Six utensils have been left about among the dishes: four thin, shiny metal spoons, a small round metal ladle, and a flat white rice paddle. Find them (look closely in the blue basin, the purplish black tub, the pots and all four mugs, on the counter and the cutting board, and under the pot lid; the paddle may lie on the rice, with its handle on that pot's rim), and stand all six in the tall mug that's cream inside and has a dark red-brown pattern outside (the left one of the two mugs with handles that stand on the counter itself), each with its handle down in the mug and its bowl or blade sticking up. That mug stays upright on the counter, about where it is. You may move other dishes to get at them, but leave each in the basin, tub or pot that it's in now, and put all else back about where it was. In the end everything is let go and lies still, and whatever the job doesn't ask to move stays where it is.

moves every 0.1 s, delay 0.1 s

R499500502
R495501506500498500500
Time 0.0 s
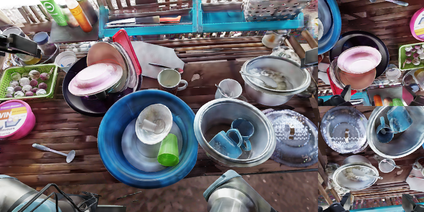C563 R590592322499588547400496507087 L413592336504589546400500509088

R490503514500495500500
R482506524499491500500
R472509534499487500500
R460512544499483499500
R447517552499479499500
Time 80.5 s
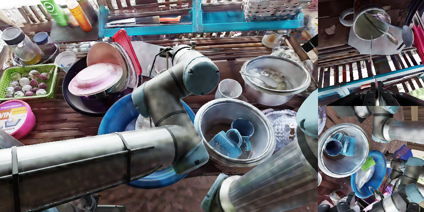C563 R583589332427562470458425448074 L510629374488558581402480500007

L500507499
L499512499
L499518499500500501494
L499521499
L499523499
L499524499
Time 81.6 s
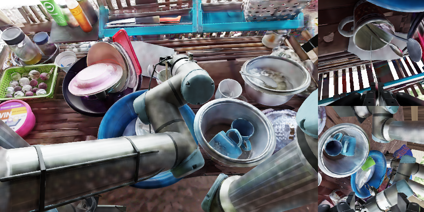C563 R583589332427562470458425448074 L510640373487557581402479500007

L500527500
L500527500
L499527500
L499527500
L499527500
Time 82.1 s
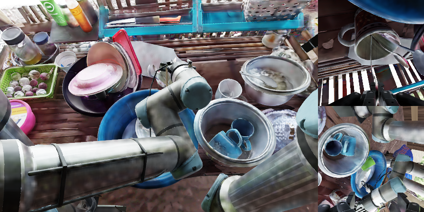C563 R583589332427562470458425448074 L510648373487558581402478500007

L500527500
L500524500
L500524500
L500524500
L500524500
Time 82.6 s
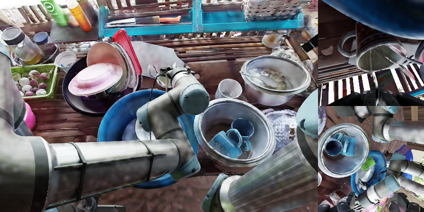C563 R583589332427562470458425448074 L510654373487558581402478500007

L500519500
L500513500
L500508500500500500522
L500505500500500500522
L500503500500500500522
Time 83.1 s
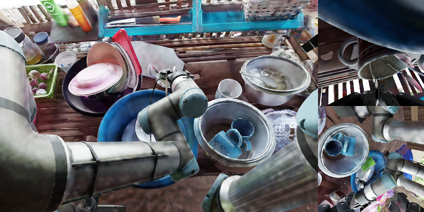C563 R583589332427562470458425448074 L510659373487558581402478500007

L500503500500500501522
L500502500500500501513
hold
hold
hold
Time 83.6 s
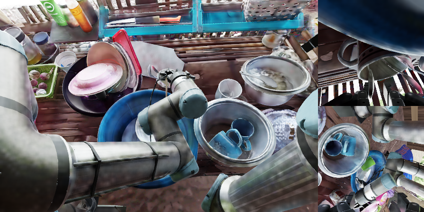C563 R583589332427562470458425448074 L510659373487558581402478500029

hold
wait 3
L501490497
L501481494
L502463489
L503447484
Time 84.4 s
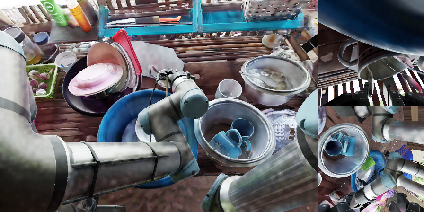C563 R583589332427562470458425448074 L510658372487558581403477500029

L502437485500500499540
L502431487500500499540
L501438491500500499540
L500447495500500499540
L499463497500500500535
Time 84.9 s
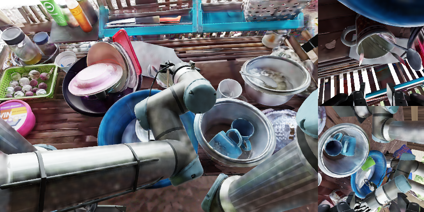C563 R583589332427562470458425448074 L511641369487558581403478500048

L499477499500500500521
L499487499500500500507
L499493500500500500507
L500496500
L500497500
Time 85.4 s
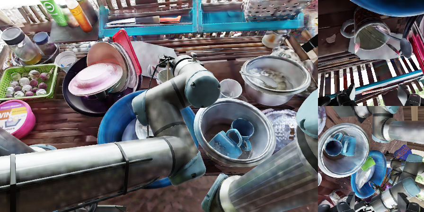C563 R583589332427562470458425448074 L511634368487558580403477500076

L500498500
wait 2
R501503500499500499500
R506512499497501496500
R512526498494503492500
R520543497490504487500
R528559494487507481500
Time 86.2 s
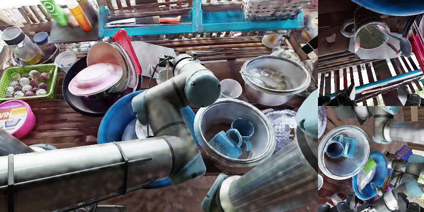C563 R584592332429563469455425451074 L511634368487558580403478500076

R535574492484509475500
R541586490482512470500
R545596487481514466500
R548601485481517463500
R549603482482520460500
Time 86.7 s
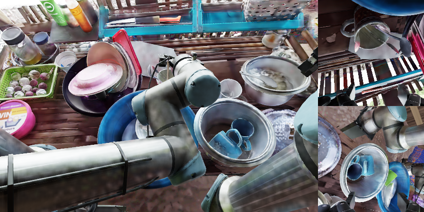C563 R595614329443574464433433468074 L511634368487558580403478500076

R549602479484522458500
R547597477486523458500
R544590476488524458500
R540581476490524460500
R535570476493523464500
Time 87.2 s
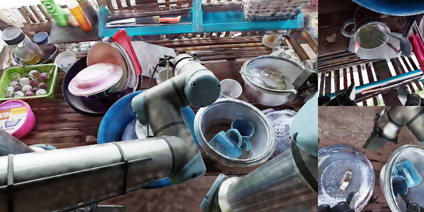C563 R609644323469586459407464496074 L511634368487558581403478500076

R530558478495520468500
R524546481497517474500
R517532486498513481500
R511520491499508487500
R506511495499505492500
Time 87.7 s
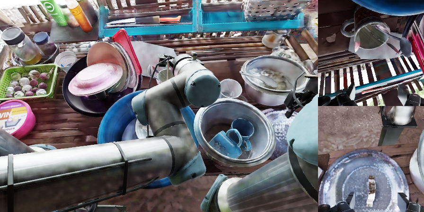C563 R618661317488590458402495517074 L511634368487558581403478500076

R503505497500502496500
R501502499
hold
hold
hold
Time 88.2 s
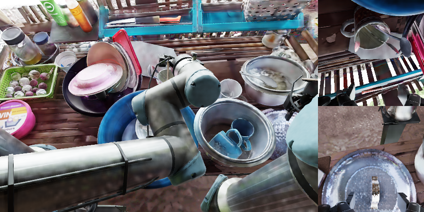C563 R619663316491591458402500519074 L511634368487558580403478500076

hold
R500505497500500500465
R499511495500500500465
R499516492500501500465
R498519491
R499517492500501500478
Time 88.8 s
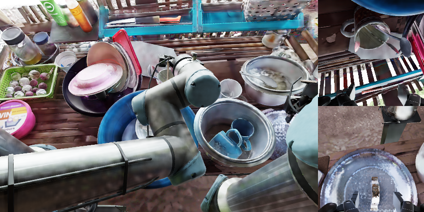C563 R618665315492591459402500519055 L511634368487558580403478500076

R498518491499500500491
R498519491
R498521490
R498518491
R499514493
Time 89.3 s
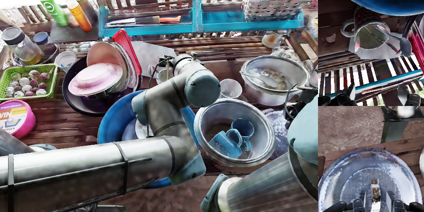C563 R618671312492590458402500520040 L511634368487558580403478500076

R499509496
R500505498500500500460
R500503499500501500460
R500502499500501500460
hold
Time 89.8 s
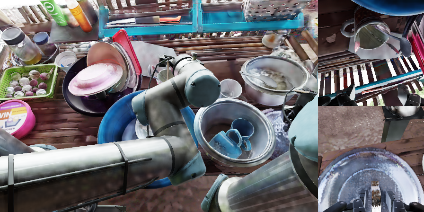C563 R617673311492590458402500520033 L511634368487558580403478500076

R500501499500500500472
R500501500500500500483
R500501500500500500483
R500501500500500500483
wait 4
R507493494
R513485488
R524471477
R532458469
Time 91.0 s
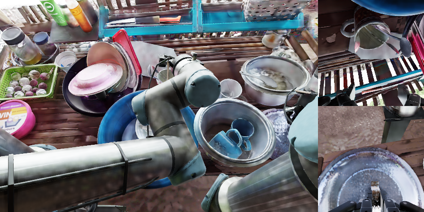C563 R618672310492591458402500520016 L511634368487558580403478500076

R531442471
R526429476
R517419484
R510413490
R505412494
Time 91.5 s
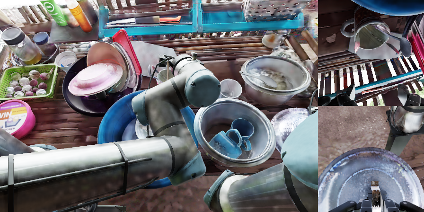C563 R626655303492591458402500520016 L511634368487558580403478500076

R503412497
R501425498
R501437499
R500457499
R500473499
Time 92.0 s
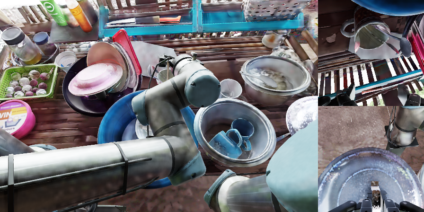C563 R627631302492591458402500520016 L511634368487558580403478500076

R500485499
R501492499
R501497499
hold
hold
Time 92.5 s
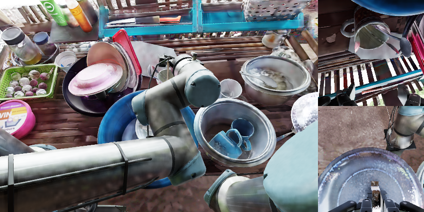C563 R627625302492591458402500520016 L511634368487558580403478500076

R500503500
R500503501
R500503501
R500503501
R500503500
R500503500
R500502500
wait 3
R491504505
R466509515500500501490
R429517527500500502490
R389524533499500503490
